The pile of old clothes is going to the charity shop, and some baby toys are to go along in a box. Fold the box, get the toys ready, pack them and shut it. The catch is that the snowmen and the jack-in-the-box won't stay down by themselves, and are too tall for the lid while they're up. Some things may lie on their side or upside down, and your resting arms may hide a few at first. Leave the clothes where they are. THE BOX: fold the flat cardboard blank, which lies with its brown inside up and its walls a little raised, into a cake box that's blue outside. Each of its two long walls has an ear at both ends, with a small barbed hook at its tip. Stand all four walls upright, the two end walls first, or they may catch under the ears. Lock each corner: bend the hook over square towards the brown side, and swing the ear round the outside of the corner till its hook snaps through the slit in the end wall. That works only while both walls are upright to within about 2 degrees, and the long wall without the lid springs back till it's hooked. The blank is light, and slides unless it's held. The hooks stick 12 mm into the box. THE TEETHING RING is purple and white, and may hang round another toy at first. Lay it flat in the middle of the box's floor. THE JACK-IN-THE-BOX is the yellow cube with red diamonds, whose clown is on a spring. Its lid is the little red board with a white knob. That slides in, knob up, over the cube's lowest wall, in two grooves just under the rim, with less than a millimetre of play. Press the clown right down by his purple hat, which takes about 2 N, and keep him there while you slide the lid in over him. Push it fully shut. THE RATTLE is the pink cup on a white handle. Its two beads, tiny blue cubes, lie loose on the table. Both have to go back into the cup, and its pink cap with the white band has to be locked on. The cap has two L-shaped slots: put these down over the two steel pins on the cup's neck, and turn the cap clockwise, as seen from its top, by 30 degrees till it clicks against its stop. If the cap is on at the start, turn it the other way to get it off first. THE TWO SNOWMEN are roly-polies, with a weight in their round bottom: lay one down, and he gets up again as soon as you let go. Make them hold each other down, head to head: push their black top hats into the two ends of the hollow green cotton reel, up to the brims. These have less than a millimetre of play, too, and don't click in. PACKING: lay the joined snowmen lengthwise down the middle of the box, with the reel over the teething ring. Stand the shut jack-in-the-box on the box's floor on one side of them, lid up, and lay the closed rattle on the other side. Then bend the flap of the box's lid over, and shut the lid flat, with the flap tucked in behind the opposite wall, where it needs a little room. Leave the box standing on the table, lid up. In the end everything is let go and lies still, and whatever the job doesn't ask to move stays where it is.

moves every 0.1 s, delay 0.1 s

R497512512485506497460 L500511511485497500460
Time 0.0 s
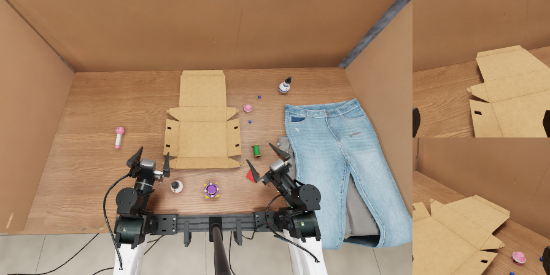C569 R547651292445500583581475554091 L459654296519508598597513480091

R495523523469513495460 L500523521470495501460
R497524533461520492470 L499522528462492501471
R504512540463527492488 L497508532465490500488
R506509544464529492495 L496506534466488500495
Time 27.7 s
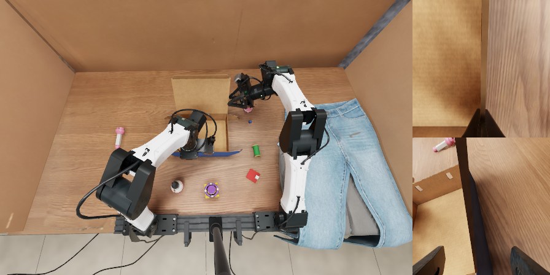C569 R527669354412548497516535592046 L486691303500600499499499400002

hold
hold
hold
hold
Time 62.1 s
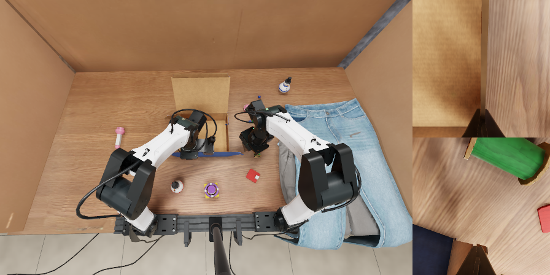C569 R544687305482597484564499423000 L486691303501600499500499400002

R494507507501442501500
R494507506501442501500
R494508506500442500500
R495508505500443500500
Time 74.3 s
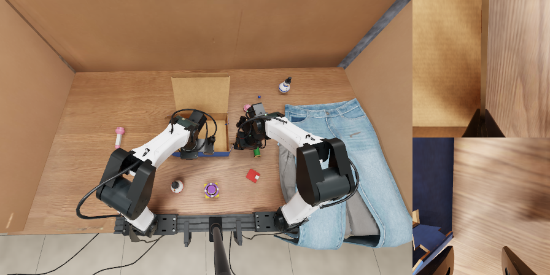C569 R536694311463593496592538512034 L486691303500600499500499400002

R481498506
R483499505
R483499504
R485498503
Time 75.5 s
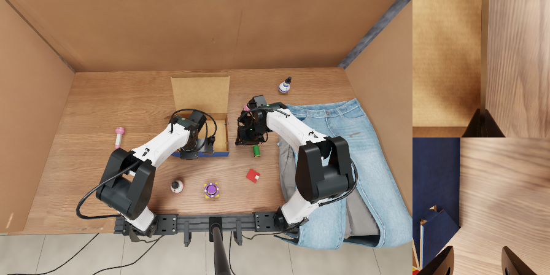C569 R538686313464593492593537510034 L486691303500600499500499400002

R500483506505497502500
R499487504505498502500
R499487504505498502500
R499488503504498502500
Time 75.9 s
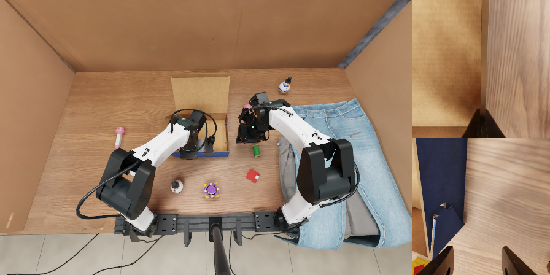C569 R539684313464593492592537510034 L486691303500600499500499400002

R499488503504498502500
R499490504504498502500
R500493503503499501500
R500496501
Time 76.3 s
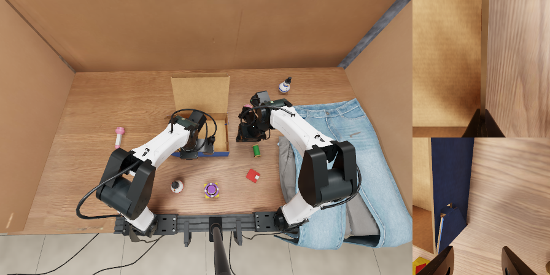C569 R538682314462593495592538513034 L486691303500600499500499400002

hold
hold
hold
hold
R500500500500500500514 L500500500500500500540
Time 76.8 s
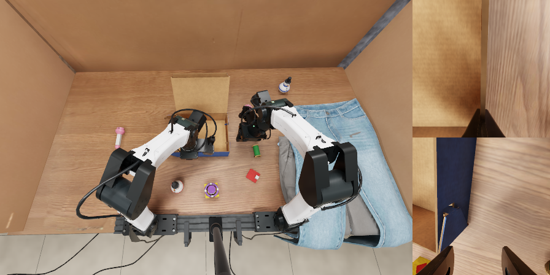C569 R538682314462593495592538513034 L486691303500600499500499400002

R500500500500500500514 L500500500500500500540
R500500500500500500507 L500500501501500500525
hold
hold
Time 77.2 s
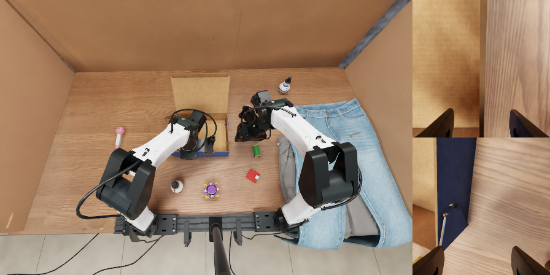C569 R538682314462593495592538513047 L486691303501600499500499400043

hold
hold
hold
L499482500
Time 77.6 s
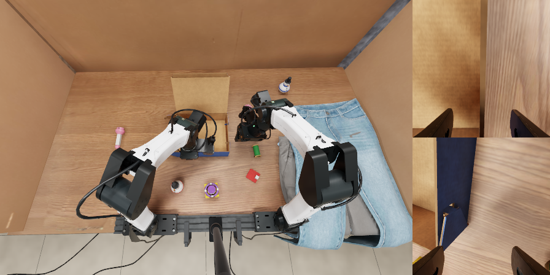C569 R538682314462593495592538513047 L486691303501600499500499400043

L499466500
L496457504501489500500
L496453513504478499500
R489492494504484497500 L489461514503463499500
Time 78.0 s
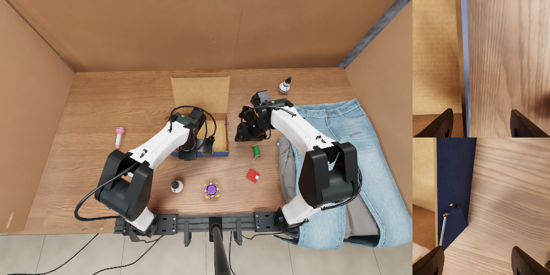C569 R538682314462593495592538513047 L485684300498600493505493400043

R478485489507468494500 L483470513501452500500
R469486488512455491500 L480477510500446501500
R467492488514449490500 L481480509499443501500
R471502487514447488500 L481483509499442501500
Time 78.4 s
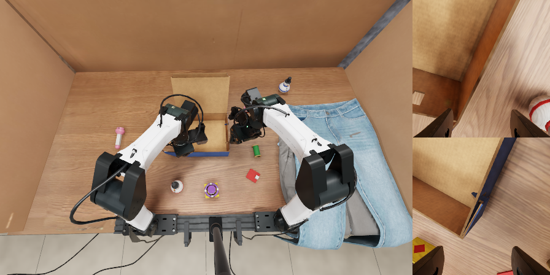C569 R529675310470595491582531549047 L478679301497599488551491414043

R474508487513447487500 L481485509499441501500
R474514487513447486500 L482487509498441501500
R475518487512447485500 L482488508498441501500
R477523489512447484500 L482490508497441501500
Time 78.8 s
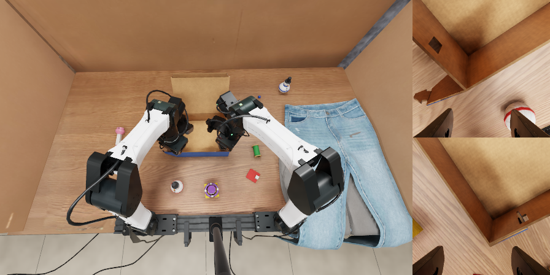C569 R517673305483598494544513589047 L470678302502599484589491456043

R478527491512447484500 L481491507496441502500
R487532495508462486500 L480493506496441502500
R493535501505478490500 L480494507496441502500
R499537504502490492500 L480497505495441502500
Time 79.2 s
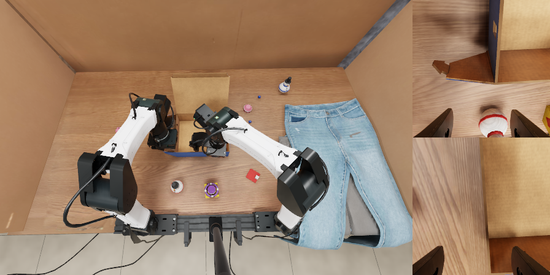C569 R509677302493600500503500600047 L463678303509598482599493512043

R504540502499496493500 L480500504494441502500
R507542497497498492500 L481507502493442502500
R508541494496499492500 L482512502493442502500
R509534493496499493500 L487515501495459502500
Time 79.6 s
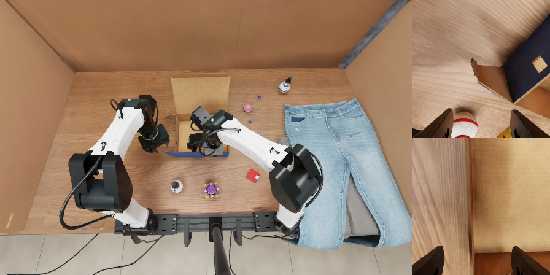C569 R508683305493600503501497600047 L457680305517597484577497564043

R509528493496499493500 L492517501496474501500
R509524493496499493500 L497519501497487500500
R508523493496499493500 L498523501497492500500
R508523493497500494500 L498522500497495500500
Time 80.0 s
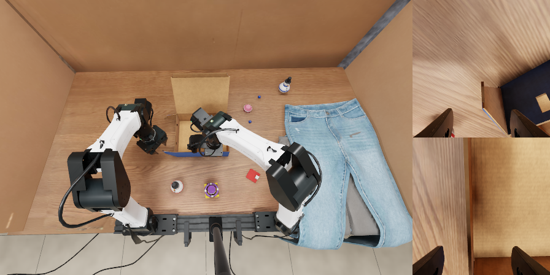C569 R508685305494600502500498600047 L456686306519597487564498577043

R508522494497500494500 L497518500497496500500
R508518494497500494500 L497511499498496500500
R505511497498500496500 L497506499498497500500
R502505498 L497503499498497500500
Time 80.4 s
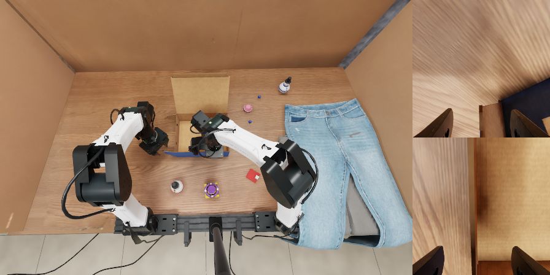C569 R510690304499600499500501600047 L456690306519597486563499577043

R501502498 L497502499498497501500
R500501498 L497502500499497501500
L497501500499497501500
L497501500
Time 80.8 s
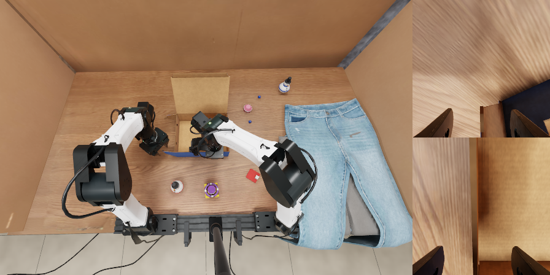C569 R510690303500600499500501600047 L456691306519597485562500578043

L497501500
hold
hold
hold
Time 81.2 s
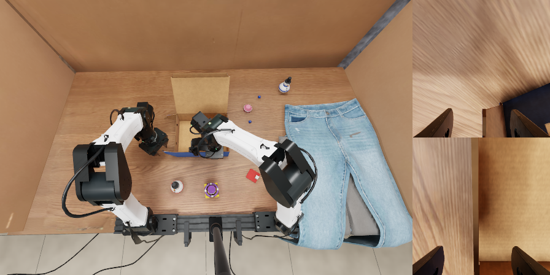C569 R510690303500600499500501600047 L455691306519597485561500579043

hold
R500500500500500500460 L500500500500500500460
R500500500500500500460 L500499500500500500460
R500500500500500500475 L500499500500500500482
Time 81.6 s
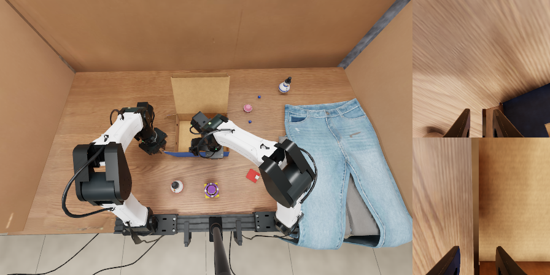C569 R510690303500600499500501600006 L455691306519597485561500579002

R500500500500500500494
hold
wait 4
L502500502500516500499
R500501500 L503500503501532500499
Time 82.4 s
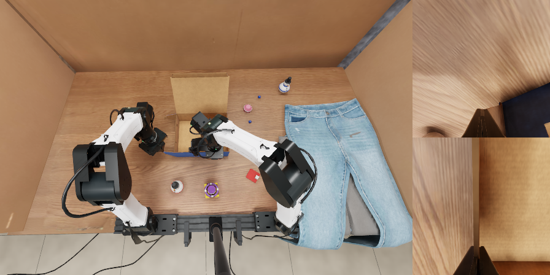C569 R510690303500600499500501600003 L455691306519597484562500579002

L504500505501546501499
L504500505502554501499
L504500504502557501499
L504500503502558501499
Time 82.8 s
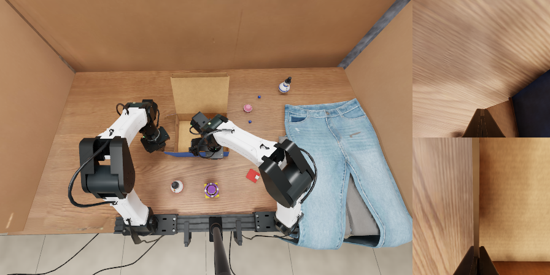C569 R510690303500600499500501600003 L456691306511597477589500545002

L504500503502559501499
L504500504502559501499
L503500505502550501499
L502500505502541500499
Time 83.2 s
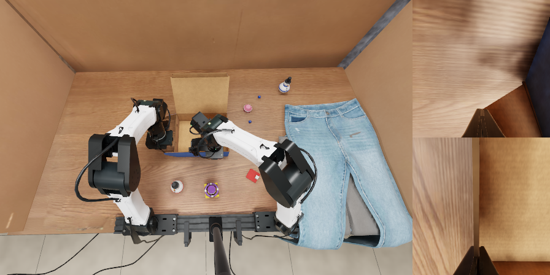C569 R510690303500600499500501600003 L458691306498597475600500492002

L501499504501527500499
L500499504501516500499
L500500503501510500499
L500500503501508500499
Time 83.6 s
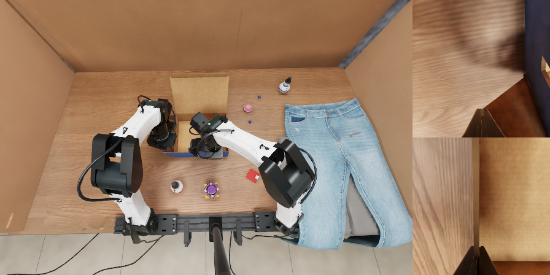C569 R510690303500600500499500600003 L458691306494597476597500476002

L501500502500507500499
L501500502500507500499
L500500502500505500499
L500500501500503500499
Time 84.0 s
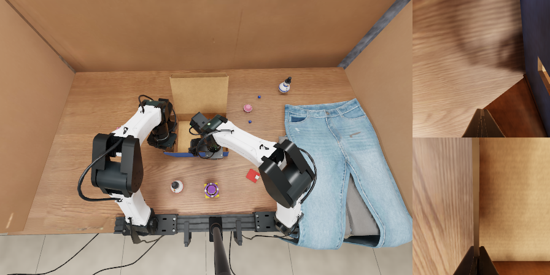C569 R510690303500600500499500600003 L458691306493597477596500471002

hold
hold
hold
L500500500500500500533
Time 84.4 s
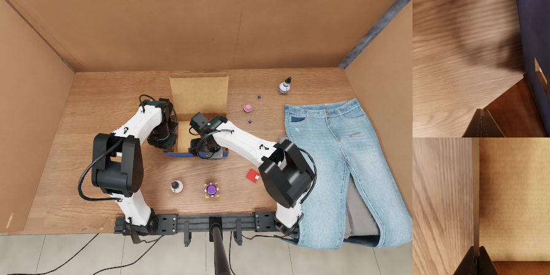C569 R510690303500600500499500600003 L458691307493597477595500469002

L500500500500500500533
L500500500500499500518
hold
hold
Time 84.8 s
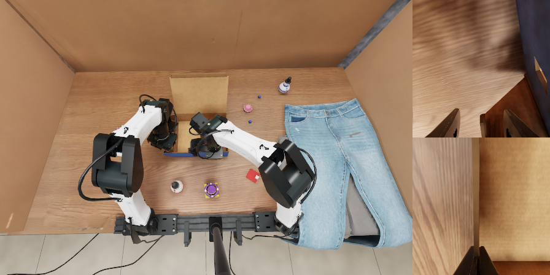C569 R510690303500600500499500600003 L458691307492597477595500468033

hold
L502485502
L502470503
L502466502502497498500
L501469501504496496500
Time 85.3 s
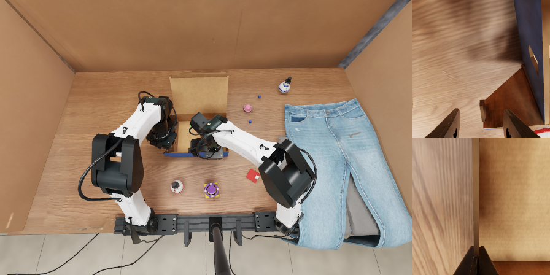C569 R510690303500600500499500600003 L458686307492596475595500468033

L499479483506490482500
L497486470508484469500
L496498463508483465500
L503508466508486466500
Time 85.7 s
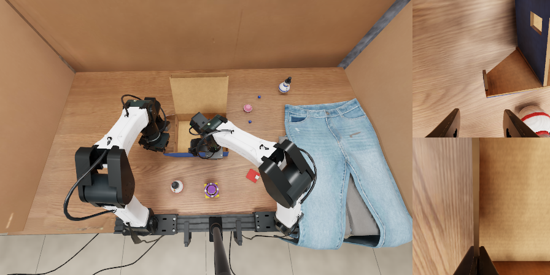C569 R510690303500600500499500600003 L453683299514597480597483483033

L511520481509493475500
L513525491510496483500
L513520497509498489500
L509513495506498492500
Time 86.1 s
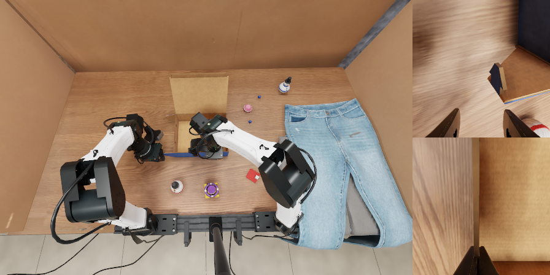C569 R510690303500600500499500600003 L455693296532594491594467487033

L507503507504499494500
L506498518502499495500
L506496528502499496500
L506495533502499496500
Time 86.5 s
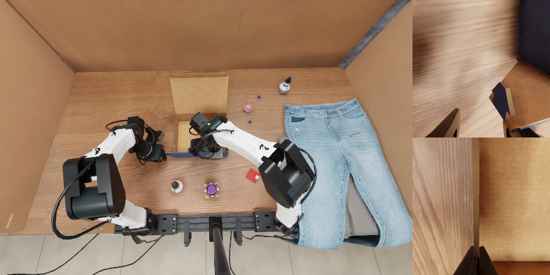C569 R510690303500600500499500600003 L455695301534594494593465487033

L510494531501499497500
L516495530501499497500
L521494522500499497500
L523494514500499496500
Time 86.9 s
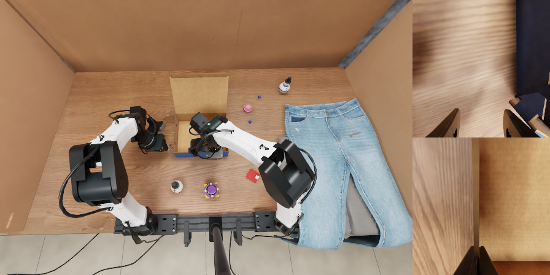C569 R510690303500600500499500600003 L457695311534594495593466486033

L523494509500498496500
L523494507500498496500
L522495505500498496500
L521496505500499496500
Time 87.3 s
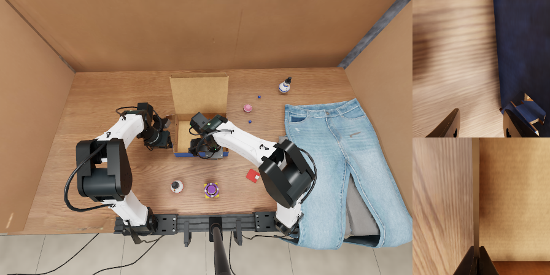C569 R510690303500600500499500600003 L461695312533594495593467487033

L518496504500499495500
L517496504501500494500
L501490503501500495500
L488485502501500495500
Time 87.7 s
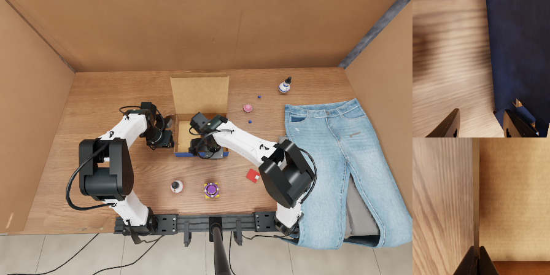C569 R510690303500600500500500600003 L463695312532594494594467487033

L485472505501500495500
L483463507502500496500
L490464509505501496500
L495468509506502496500
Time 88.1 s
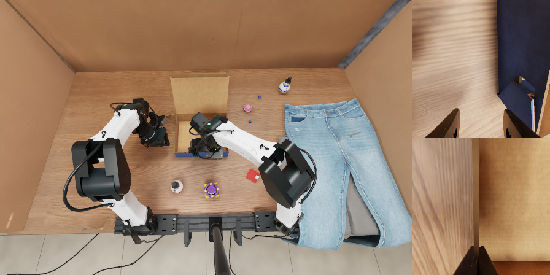C569 R510690303500600500500500600003 L458688313534594491593465490033

L499476506505501497500
L500480506506501497500
L501484504506500497500
L501485503505500497500
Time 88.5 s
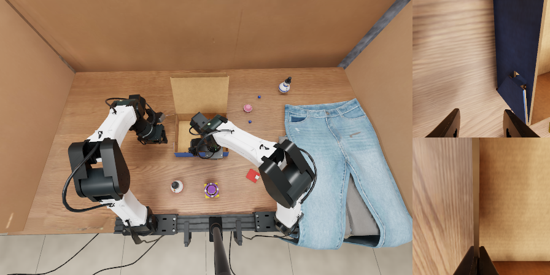C569 R510690303500600500500500600003 L457686313534593491593465488033

L501485503505500497500
L501485503505500497500
L501487503504500498500
L501491502503500498500
